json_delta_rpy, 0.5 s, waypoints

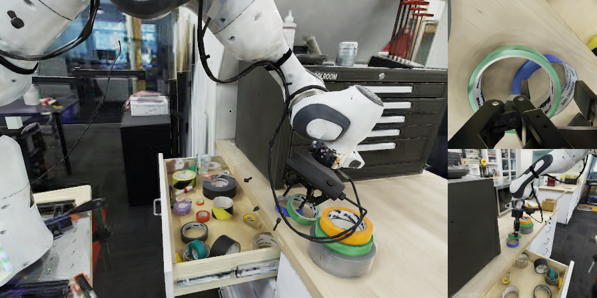R 658 -84 56, -6 40 -92, -43 82 39, 46. Camera 186 -539 439, 43 83 -36, 89 -45 4

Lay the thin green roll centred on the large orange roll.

{"arm": {"position": {"x": 2.2, "y": 1.2, "z": -2.9}, "rotation": {"roll": -0.8, "pitch": -0.9, "yaw": -0.3}}}
